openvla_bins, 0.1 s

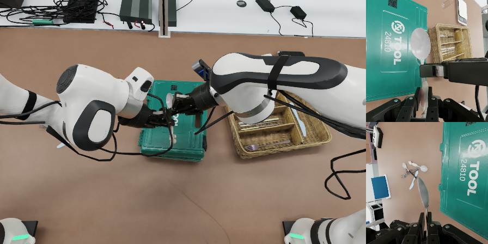R -35 -33 758, -75 30 59, 66 32 68, 9. L -44 4 740, 66 20 72, 75 -26 -61, 17. Camera 903, 6 -45 -89

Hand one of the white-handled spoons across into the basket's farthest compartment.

128 128 128 128 128 128 0 128 128 128 128 128 128 0
